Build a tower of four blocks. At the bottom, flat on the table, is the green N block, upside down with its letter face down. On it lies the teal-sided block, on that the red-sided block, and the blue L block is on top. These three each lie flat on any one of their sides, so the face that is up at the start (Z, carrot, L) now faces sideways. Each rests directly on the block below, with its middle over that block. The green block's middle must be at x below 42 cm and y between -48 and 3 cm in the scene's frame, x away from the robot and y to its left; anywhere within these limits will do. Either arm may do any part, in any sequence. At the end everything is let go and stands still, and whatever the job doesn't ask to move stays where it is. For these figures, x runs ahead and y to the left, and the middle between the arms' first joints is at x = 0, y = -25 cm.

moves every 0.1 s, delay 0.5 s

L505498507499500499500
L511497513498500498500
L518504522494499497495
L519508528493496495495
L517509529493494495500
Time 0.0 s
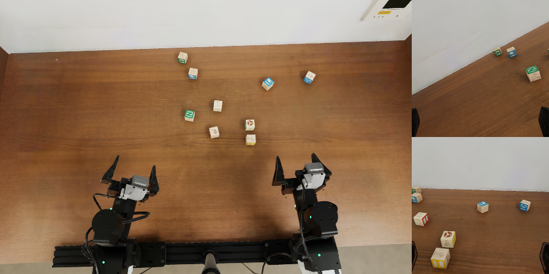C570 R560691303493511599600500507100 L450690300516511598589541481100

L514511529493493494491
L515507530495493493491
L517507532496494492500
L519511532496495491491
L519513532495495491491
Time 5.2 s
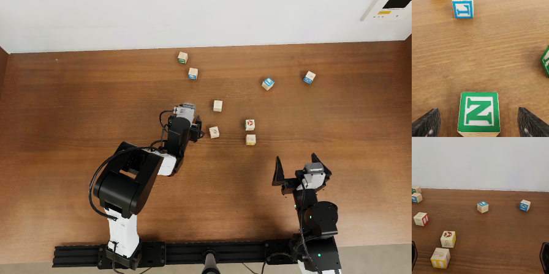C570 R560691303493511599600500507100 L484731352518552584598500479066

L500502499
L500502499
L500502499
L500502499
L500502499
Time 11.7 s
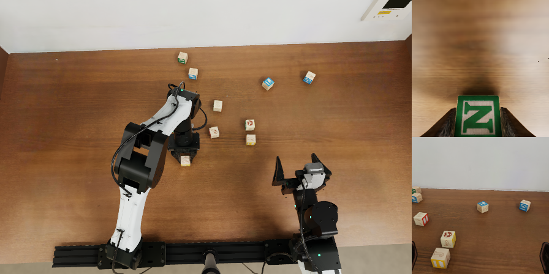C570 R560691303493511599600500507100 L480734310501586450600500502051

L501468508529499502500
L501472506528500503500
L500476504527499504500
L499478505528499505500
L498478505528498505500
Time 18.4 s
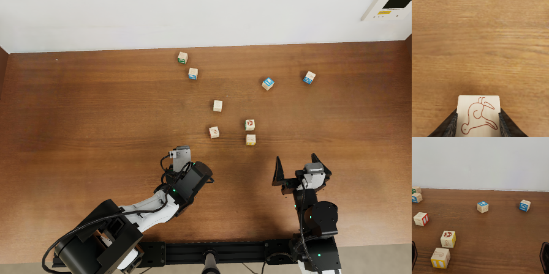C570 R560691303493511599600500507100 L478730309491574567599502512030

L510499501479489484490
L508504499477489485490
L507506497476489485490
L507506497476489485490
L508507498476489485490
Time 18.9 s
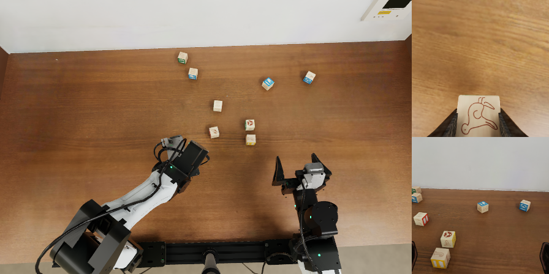C570 R560691303493511599600500507100 L478726308495591542596493528030

L508508498476489485490
L508509498476489485490
L508509498476489485490
L508508499476489485490
L508508499476489485490
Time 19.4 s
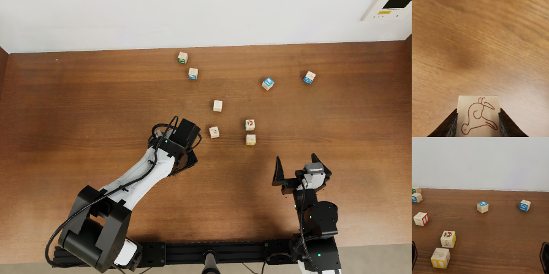C570 R560691303493511599600500507100 L478725307504599512590491543030

L508509499477489485490
L508510499477490485490
L508512500483493488490
L507513501490495491490
L506512501495497494490
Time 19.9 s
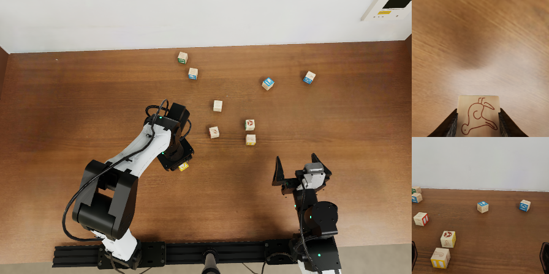C570 R560691303493511599600500507100 L479726305517597482582496557030

L504512501496497495490
L502514501497498496490
L501517501497498497490
L500515499496498498490
L499513497496498498490
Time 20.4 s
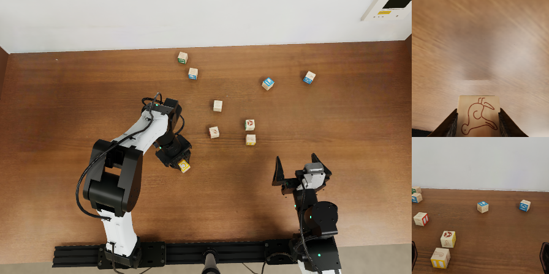C570 R560691303493511599600500507100 L480729305529589464576502565030

L499511497496498498490
L499510498496498498490
L499510497496498498490
L499510497496498498490
L499508498497498498490
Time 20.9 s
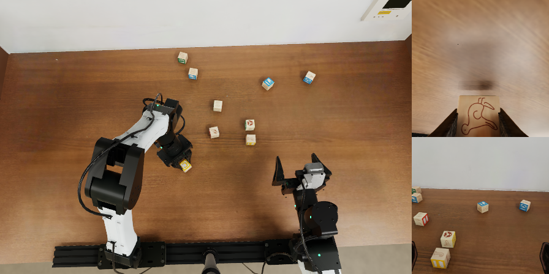C570 R560691303493511599600500507100 L481731305530588464576500565030

L500505497498499498490
L500503497
L500502496
L500502497
hold
hold
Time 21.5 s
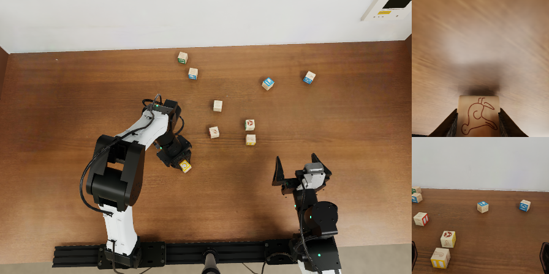C570 R560691303493511599600500507100 L481733306532587463575500566030

hold
hold
L500500500499500501537
L500499500500500501537
L499488503500500501528
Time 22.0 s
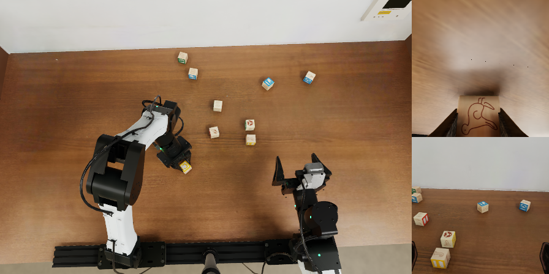C570 R560691303493511599600500507100 L481733305533586462575500566030

L497476507
L500461520508504503500
L504450538519508504500
L510453546524511505500
L515456546526512506500
L515466536521511505500
L516473535520510506500
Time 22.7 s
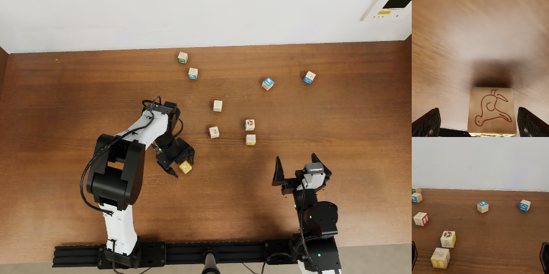C570 R560691303493511599600500507100 L480731303532585458575505566065

L517478538521511507500
L515482533519509507500
L518491534519510508500
L519497538520511509500
L515497531516509507500
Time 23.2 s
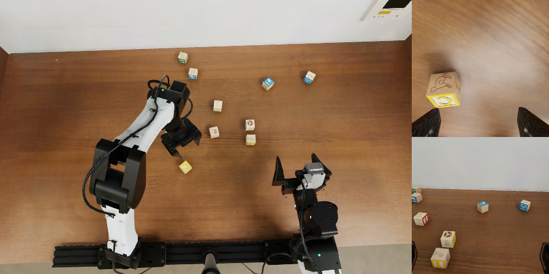C570 R560691303493511599600500507100 L485720317525593474582494557065

L514496530517509508500
L515496534520510508500
L519497539524512509500
L519498535524514510500
L516498532524514511500
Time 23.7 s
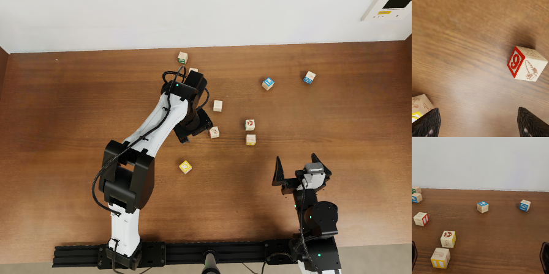C570 R560691303493511599600500507100 L492718328517598492589488545065

L513499529524513512500
L508503522522513513500
L505506517520512514500
L501502510514509512500
L500498510515509511500
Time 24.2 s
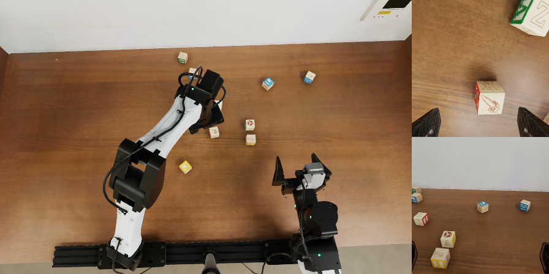C570 R560691303493511599600500507100 L500720341513598516594483529065

L502497512517509510500
L502495509514508509500
L502491507514508509500
L503488509516508508500
L502488508516508508500
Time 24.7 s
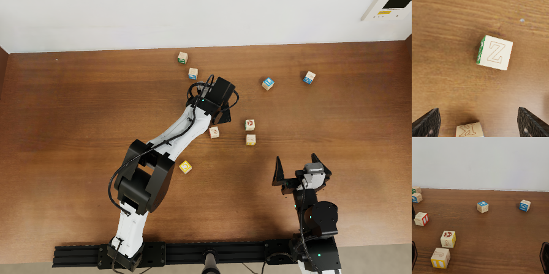C570 R560691303493511599600500507100 L505723349509591540599486510065

L502484505512506507500
L502481506513506507500
L504479509515506506500
L504480507514506506500
L503479504510504505500
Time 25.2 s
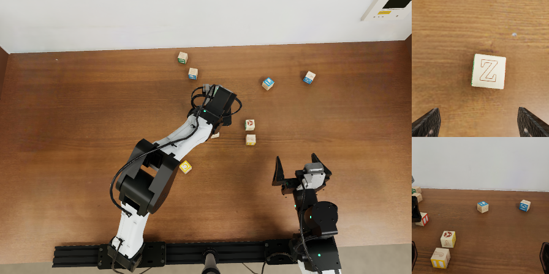C570 R560691303493511599600500507100 L507727353508584554600492498065

L502479503507502503500
L502478503506500501500
L503477503506500501500
L503477503506500500500
L503477503506500500500
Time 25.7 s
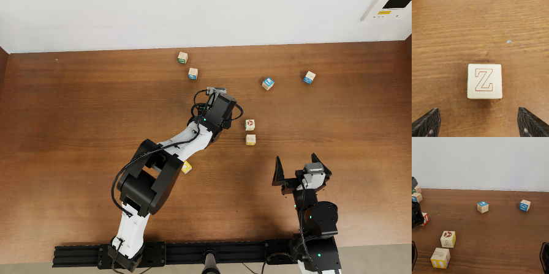C570 R560691303493511599600500507100 L507729355508577563599499488065

L503478503505500500500
L503482503504499499500
L501489502
L501496501
hold
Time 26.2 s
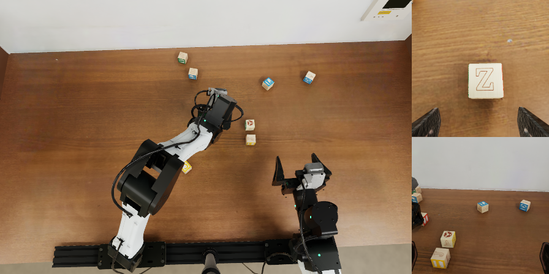C570 R560691303493511599600500507100 L507729355507576564599501487065

hold
hold
L503508507
L504515511
L504517513
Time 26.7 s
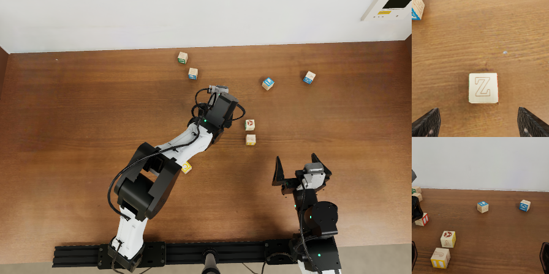C570 R560691303493511599600500507100 L508724356507574567599502487065

L503524514
L501531511
L500531511497500501500
L500528510
L500525510
L499521509
L498523508
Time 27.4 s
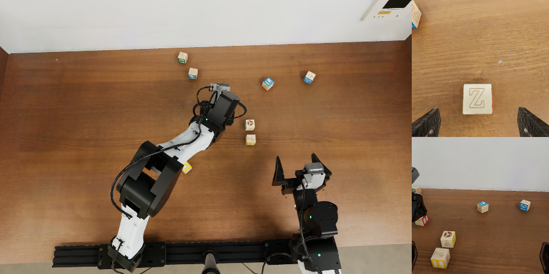C570 R560691303493511599600500507100 L509724358509572569599500487065

L498524509
L497525509
L497524508497501501500
L497521506497501501500
L497519506
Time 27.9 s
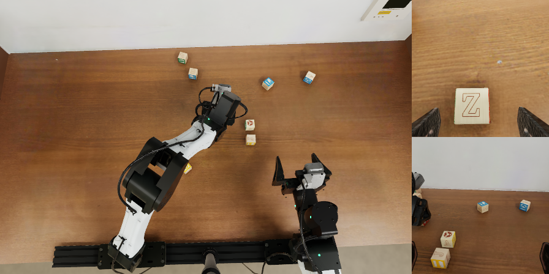C570 R560691303493511599600500507100 L511728360508572569599500487065

L498518506
L498518505
L497519505
L496517502
L498511501
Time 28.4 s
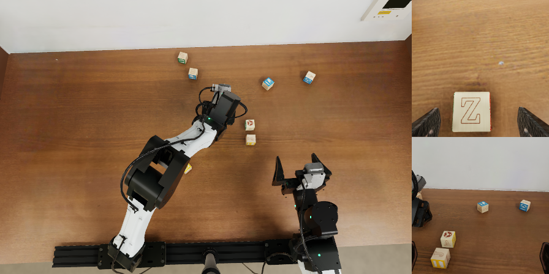C570 R560691303493511599600500507100 L511730361508572569599500488065

L501503501
L502498501
hold
hold
hold
L501500500501500500460
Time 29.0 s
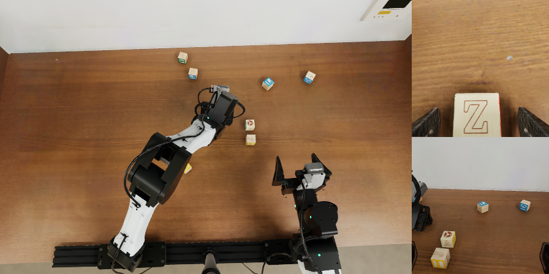C570 R560691303493511599600500507100 L510735362508574567599501487065

L500500500500500500460
L500501499500500501460
L499501499500500501469
L499501499500500501470
L499501499499500501470
L498495497498499500490
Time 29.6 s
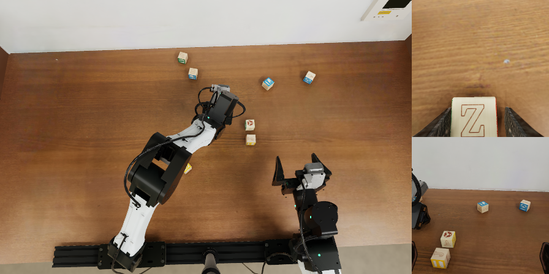C570 R560691303493511599600500507100 L510734363509573567599500487038

L497487495497498499490
L492477484491495496490
L487467473485492493490
L485462467484491490490
L487459471488489486490
L491460479492490486490
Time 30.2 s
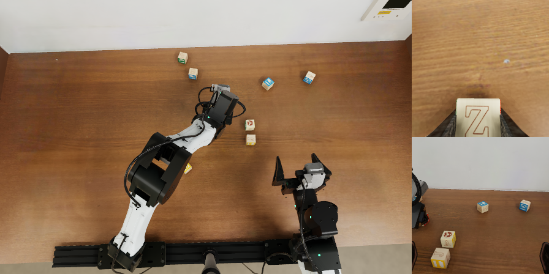C570 R560691303493511599600500507100 L510734362508574567599501487031

L489466473491490487490
L485475465487490488490
L486482468488491490490
L486483466486490489490
L484485461484489489490
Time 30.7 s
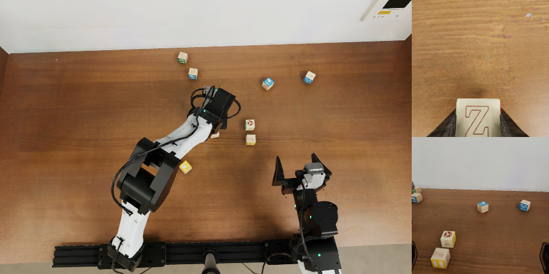C570 R560691303493511599600500507100 L503728350504588548600498495031

L488487468488491490490
L489486469487491490490
L487488464484490490490
L484489460480489489490
L485489462480487487490
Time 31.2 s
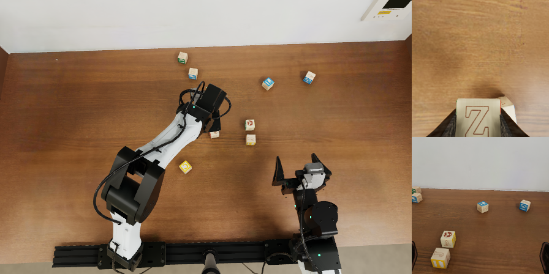C570 R560691303493511599600500507100 L497722339507595532599490507031

L488490464480487487490
L491491464479487487490
L493492466479488487490
L494493469479488487490
L495494472479488487490
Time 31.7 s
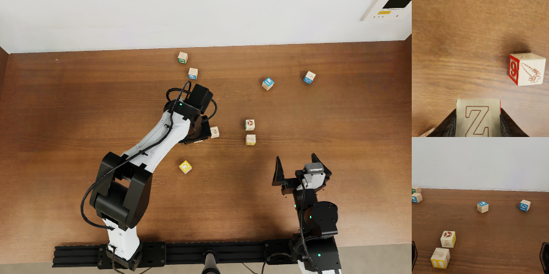C570 R560691303493511599600500507100 L490720327512599511597486522031

L497497474478488488490
L501499481484491491490
L502501484484491491490
L502500485483491491490
L501500488484491492490
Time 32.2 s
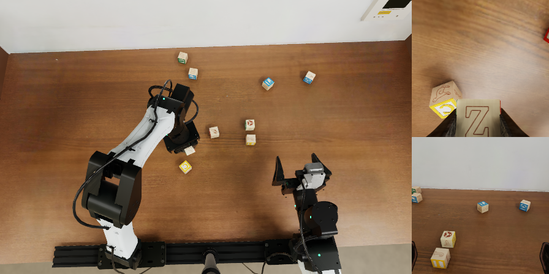C570 R560691303493511599600500507100 L484718316523596485590485540031

L502500492486491492490
L502498492486491492490
L502497492485491492490
L502498492485491492490
L502499493485492491490
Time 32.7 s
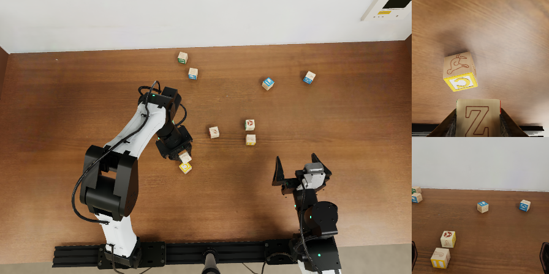C570 R560691303493511599600500507100 L482719309533588467584488553031

L503498495489493493490
L504498498494495494490
L505495499498497496490
L504495498498498497490
L503496498498498497490
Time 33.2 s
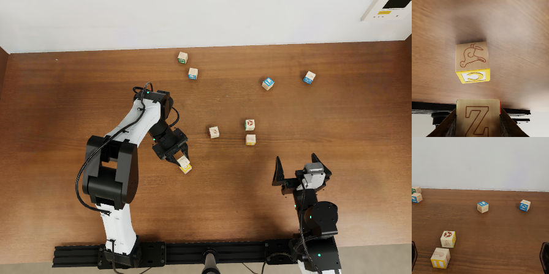C570 R560691303493511599600500507100 L480720306542578454578495562031

L503496498498498497490
L502497499499498498490
L501498499
L500498499
hold
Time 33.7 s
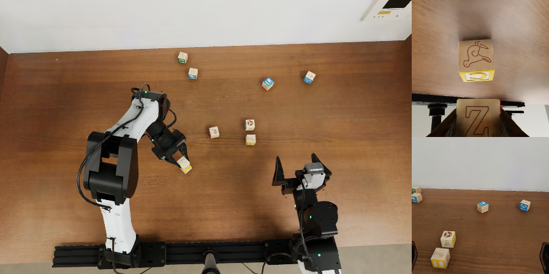C570 R560691303493511599600500507100 L481720305546574451576496565031

hold
hold
hold
hold
hold
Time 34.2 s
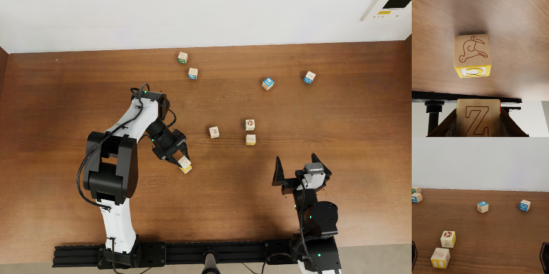C570 R560691303493511599600500507100 L481719305549572451575495566031

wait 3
L500503497498501500490
L501506496497501501490
L501507497
L501510497497501501490
L501513497496501501490
L501516497495501501490
L501516497495501501490
L501516498495501501490
L502515499495501501490
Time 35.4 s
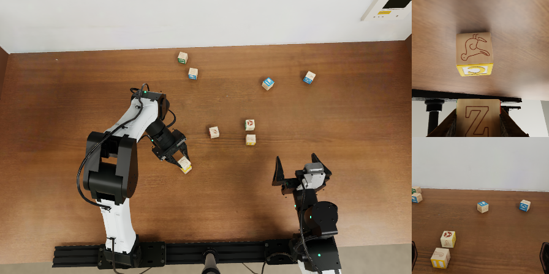C570 R560691303493511599600500507100 L481719305549572450574495567031

L502513499496501501490
L502511500
L501507501
L501507501
L502507501
L502507501
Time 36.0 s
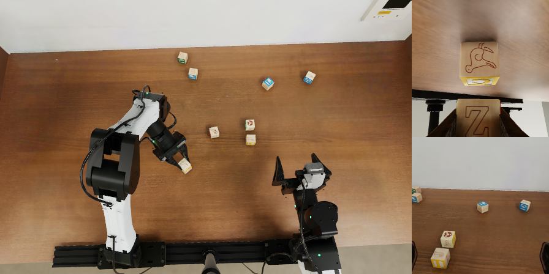C570 R560691303493511599600500507100 L481722304548570447575499567031

L501506502
L501504503
L501501503
L501500502
hold
hold
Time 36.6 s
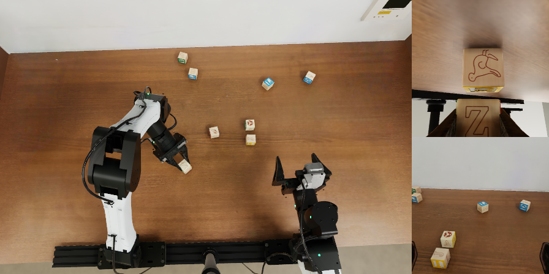C570 R560691303493511599600500507100 L481724303548569446575501567031

hold
L500500500501501500536
L500500500500501500536
L499489502501501500528
L498478505
L500472508508503504500
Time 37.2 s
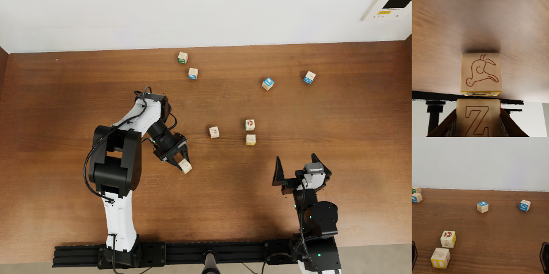C570 R560691303493511599600500507100 L481724304548569446575501567031

L502469513516504507500
L507470515521506510500
L512470520526506511500
L514479520526505511500
L514486517524504512500
